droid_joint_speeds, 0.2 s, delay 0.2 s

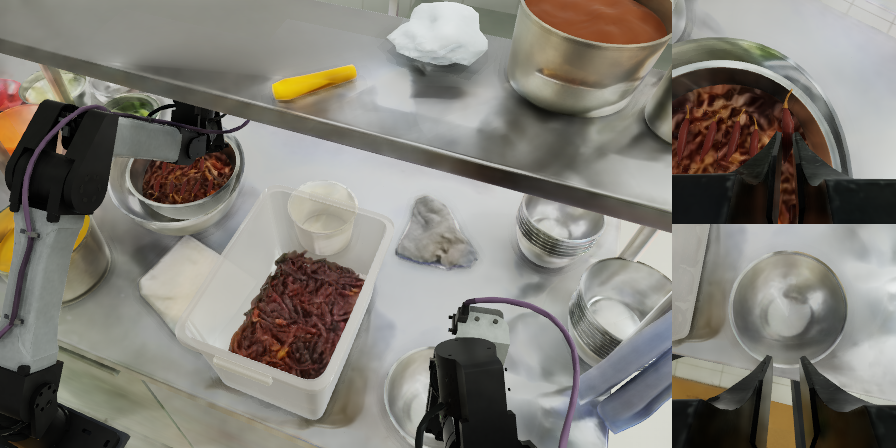R joints 32 49 25 -21 14 14, 222 -202 207, 71 16 -68, 21 -98 0, 21. L joints 4 138 93 13 -21 -14, 611 393 139, 77 41 -49, 48 -88 3, 9. Camera -61 -153 872, 58 23 -78, 37 -93 0

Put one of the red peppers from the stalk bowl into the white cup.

[0.00, 0.00, 0.00, 0.00, 0.00, 0.00, 0.74, -0.02, 0.15, 0.20, 0.22, 0.84, 0.84, 0.93]
